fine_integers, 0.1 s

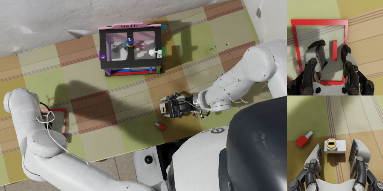R 233 83 23, 7 86 -50, 100 -8 0, 60. L 261 612 18, -45 12 -88, 27 96 -1, 31. Camera 209 171 1185, 8 -1 -100, -25 -97 -1
23255,8340,2347,-16562,-15290,-9641,6034,26123,61204,1762,-3604,-26321,-778,3121

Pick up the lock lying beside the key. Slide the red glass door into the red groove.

23110,8371,2234,-16481,-15369,-9597,1822,26153,61516,1949,-3725,-26226,-831,0
